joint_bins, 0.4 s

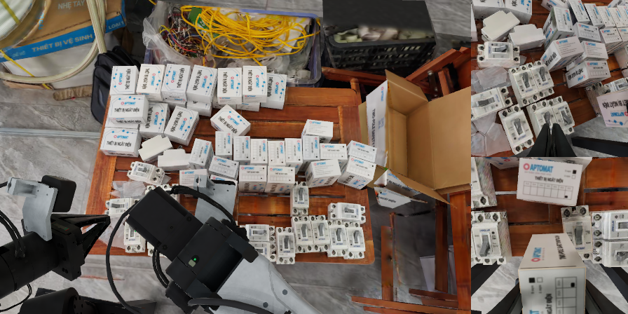R joints 61 86 67 -60 9 54, 168 15 127, 23 7 -97, 12 -99 -5, 37. L joints 25 30 38 -68 40 16, 162 187 177, 62 -41 -67, -18 -90 39, 3. Camera 103 -36 703, 36 6 -93, 17 -99 0

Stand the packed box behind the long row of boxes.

105 157 192 75 128 113 81 128 128 128 128 128 128 6
